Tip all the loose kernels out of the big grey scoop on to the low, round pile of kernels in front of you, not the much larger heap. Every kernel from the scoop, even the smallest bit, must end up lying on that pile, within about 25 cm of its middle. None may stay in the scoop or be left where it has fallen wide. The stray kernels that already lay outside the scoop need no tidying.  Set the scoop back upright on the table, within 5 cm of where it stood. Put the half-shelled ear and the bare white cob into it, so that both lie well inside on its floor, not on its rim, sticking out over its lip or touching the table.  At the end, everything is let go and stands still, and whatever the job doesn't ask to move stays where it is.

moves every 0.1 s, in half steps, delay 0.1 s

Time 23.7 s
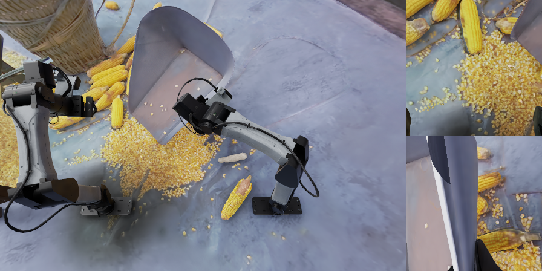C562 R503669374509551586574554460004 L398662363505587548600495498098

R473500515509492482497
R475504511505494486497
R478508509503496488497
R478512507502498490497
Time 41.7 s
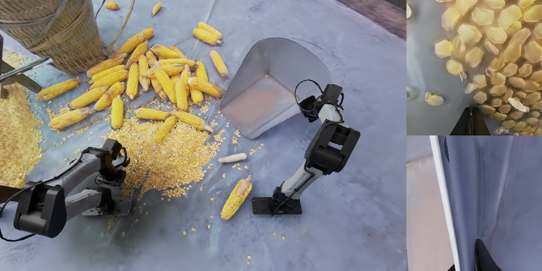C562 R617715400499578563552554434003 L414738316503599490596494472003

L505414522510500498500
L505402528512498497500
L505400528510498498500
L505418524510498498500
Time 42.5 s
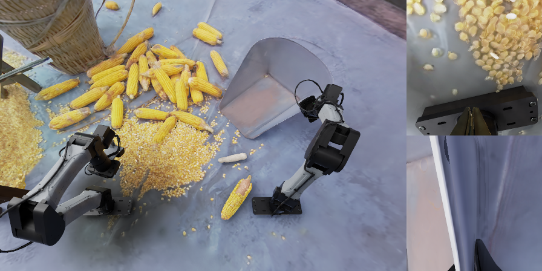C562 R617715400499578563552554434003 L414715319504600491596494472003

L500490504
L500490504
L502490506
L502492506
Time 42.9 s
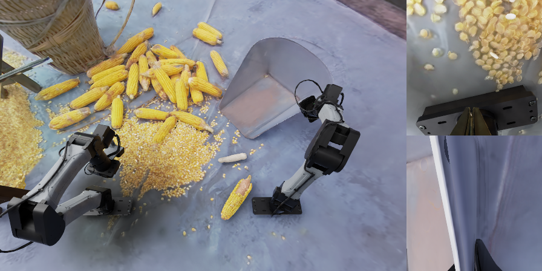C562 R617715400499578563552554434003 L414715319504600491596494472003

L502494502
L500498500
hold
hold
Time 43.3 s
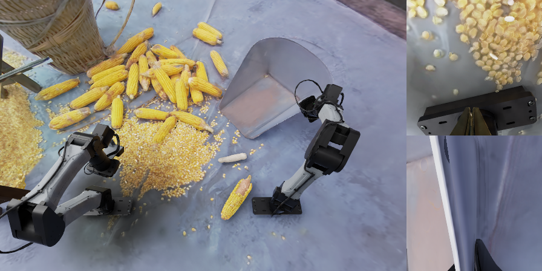C562 R617715400499578563552554434003 L414714319504600493596494472003

hold
L507502514
L511502527502502500500
L522506551
L531510571504502500500
L524508551
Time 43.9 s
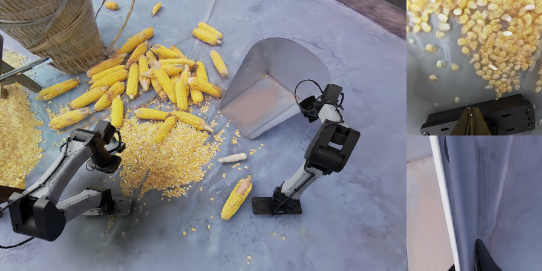C562 R617715400499578563552554434003 L416714325504600494595494471003

L524510551
L531508563504500500500
L536512572
L535512570502502500500
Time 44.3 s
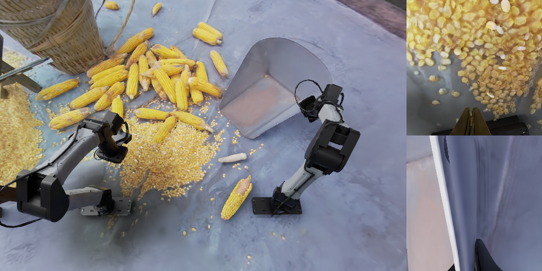C562 R617715400499578563552554434003 L420715336504600496595495470003

L538512572
L538514572504502500500
L538516572
L540518572504500500500
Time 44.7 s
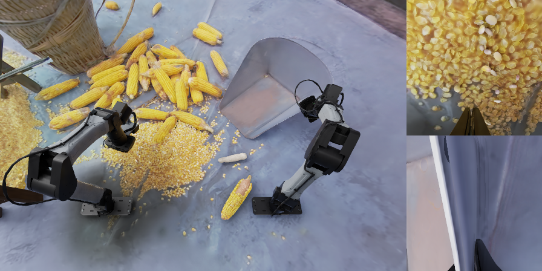C562 R617715400499578563552554434003 L425717348505600498595495468003

L537518570
L533540556502500500500
L528562547
L519568521
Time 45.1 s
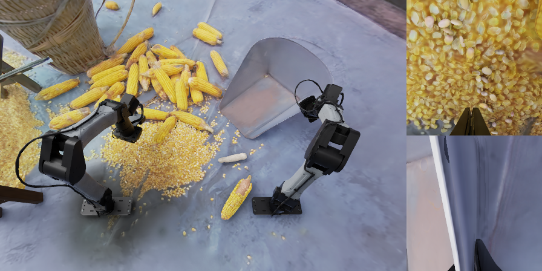C562 R617715400499578563552554434003 L431721362506600503594495468003

L512562501494500502500
L507544488494500502523
L503536478490500502523
L501530476490500502513
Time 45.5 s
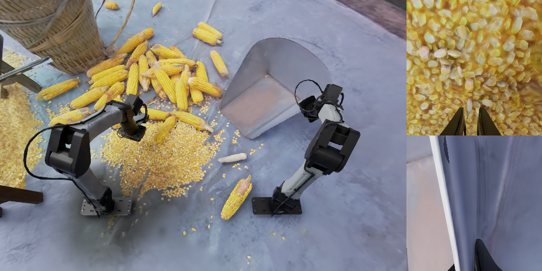C562 R617715400499578563552554434003 L432726365507600504594495467019

L503528478490500502500
L501528478492500502500
L501528478492500504500
L501502482492500502500
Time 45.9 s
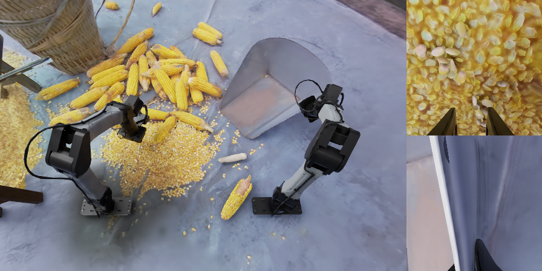C562 R617715400499578563552554434003 L432727364506600503594495467025

L502474490
L500432498
L501394516510498498500
L485362527524494495512
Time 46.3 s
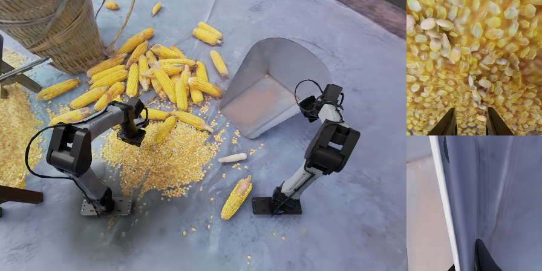C562 R617715400499578563552554434003 L431725359503600494594495468025

L467346528534488492512
L443346525540482492520
L425354524544478492515
L417360516544478494522
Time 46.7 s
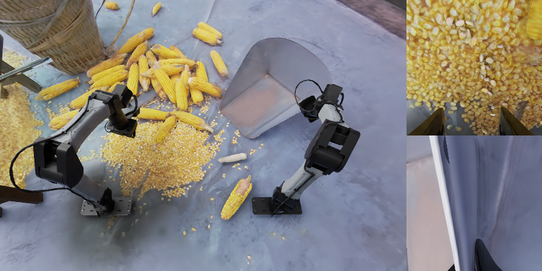C562 R617715400499578563552554434003 L426704361507600507596495474048

L414360512544480496515
L414358508542482496522
L414358506542482496515
L422366506540486496519
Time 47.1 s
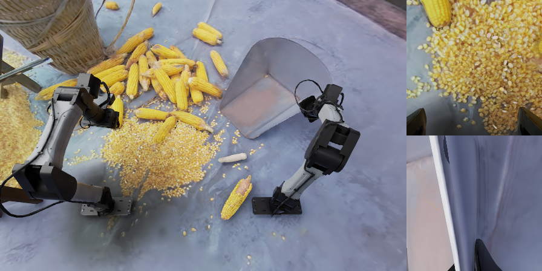C562 R617715400499578563552554434003 L409682363506596529600497491080

L432374503540488496512
L450398500532494496511
L464416496526496497506
L482442495518502499500
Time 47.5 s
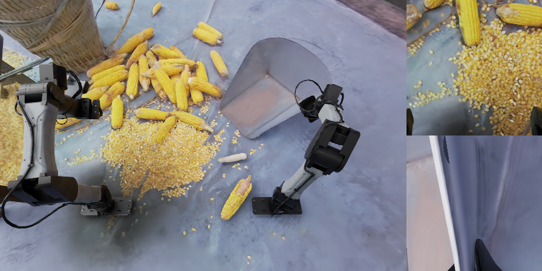C562 R617715400499578563552554434003 L399667364504590543600496499097

L494460496514504499500
L500472496510504500500
L500474494510504500500
L498474494510502502500
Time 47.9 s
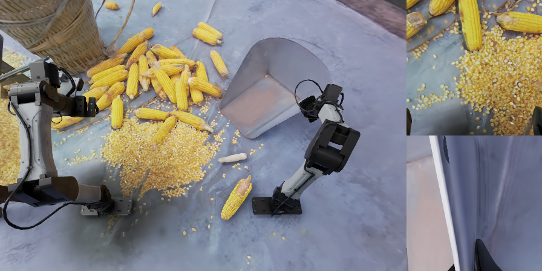C562 R617715400499578563552554434003 L398665364505589545600495499097

L498476494510502502500
L500478494508502502500
L500482496506502500500
L500492498
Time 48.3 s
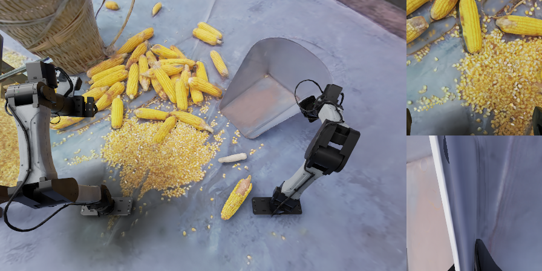C562 R617715400499578563552554434003 L398663363505588548600495498097

hold
hold
hold
R500500500500500500532
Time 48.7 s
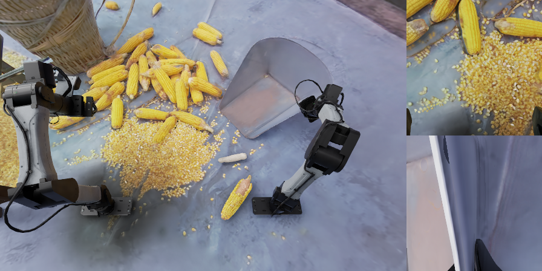C562 R617715400499578563552554434003 L398662363506587548600495497097

R500500500500500500532
R504502498498500496520
R512508493495498488500
R514508493495498488500
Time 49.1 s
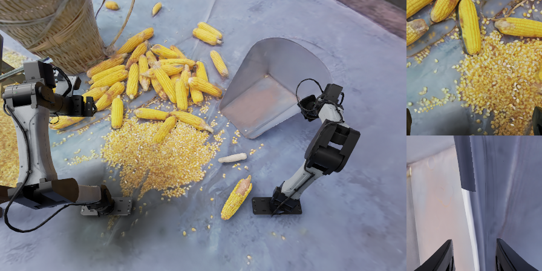C562 R615714401495576565548559435034 L398662363506587548600495497097

R512508493495498488500
R511494483496498490500
R509482474496500492500
R506452456498500494513
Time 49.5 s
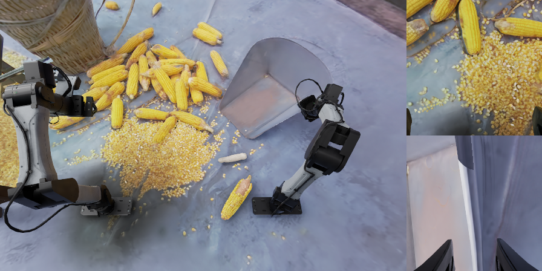C562 R616714400496577564551556435035 L398662363506587548600495497097

R507430442500500496513
R500418426500502496516
R488416422500500496511
R463444436496500494508
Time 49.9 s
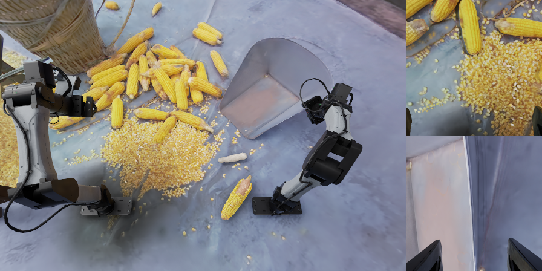C562 R615702389497578562551554433055 L398662363506587548600495497097

R445476447490500494500
R435506449484502497500
R419534450476504499500
R419544450474506499500
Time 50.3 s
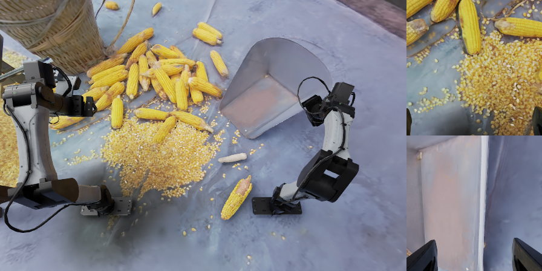C562 R607693381499579562555552434060 L398662363506587548600495497097

R424546452474508499500
R452542462478510499500
R452540460478512499500
R442542457476512497500
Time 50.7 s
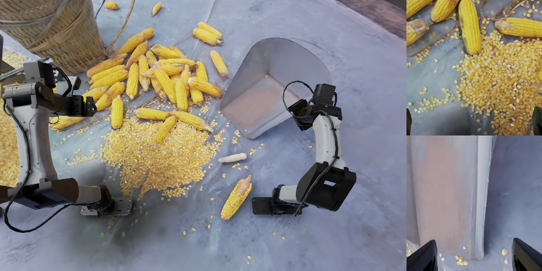C562 R595694375500583555556546431060 L398662363506587548600495497097

R427544449476510497500
R452538460480510497500
R456538460480512497500
R448540456478512495500
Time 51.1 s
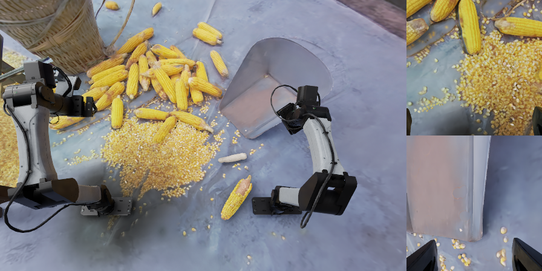C562 R584696370502587549557539428060 L398662363506587548600495497097

R431542449476512495500
R456536460480512495500
R458536462482514493500
R450536458480514491500
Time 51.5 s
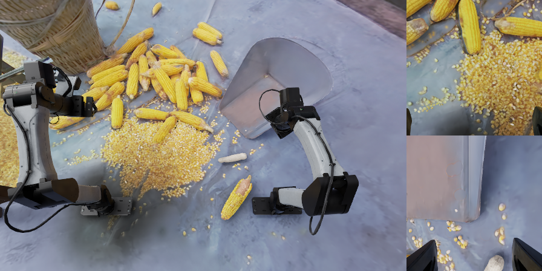C562 R573697365503591542557533425060 L398662363506587548600495497097

R436538453478512491500
R460534466482514493500
R459530472484516493500
R450528468482514491500
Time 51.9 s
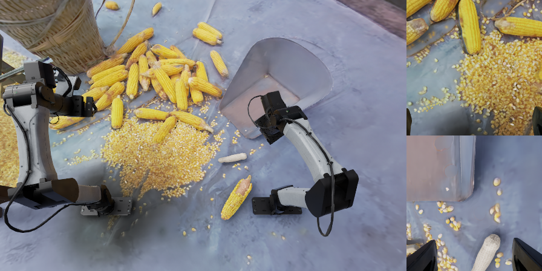C562 R563700359505594534557525422060 L398662363506587548600495497097

R432526465482512491500
R455520478488514493500
R455520478488514493505
R447520473486514491505
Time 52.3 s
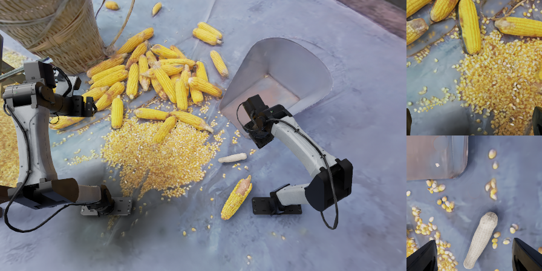C562 R552702353508596525556516419063 L398662363506587548600495497097

R432522467483510489500
R453522476488512491500
R459520480490512492500
R463518480490512490500
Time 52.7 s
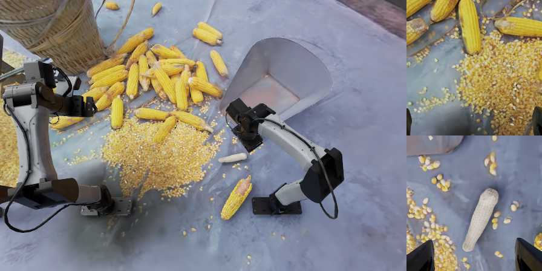C562 R542703349510598519556510418065 L398662363506587548600495497097

R461518480490508490500
R465520482490508492500
R473518481490508492500
R481518485492506492500
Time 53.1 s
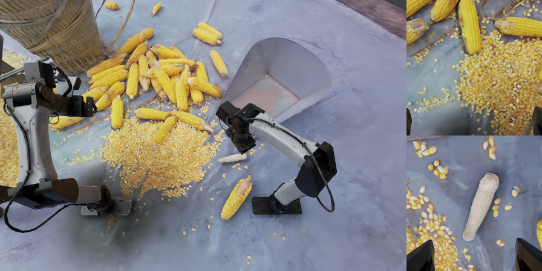C562 R536703347512598516555507416065 L398662363506587548600495497097

R483518487492506494500
R485518487492504494500
R483518485490504494500
R483520483490504492500
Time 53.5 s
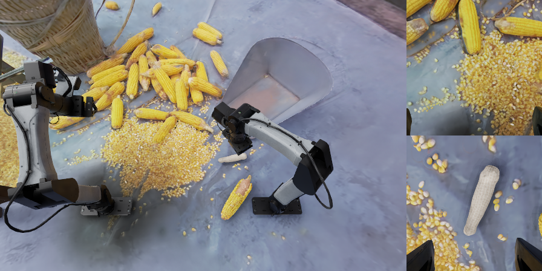C562 R534704346513598515554506416065 L398662363506587548600495497097

R481520483490504492500
R485520485492504494500
R489518486492502494500
R496516490494502494500
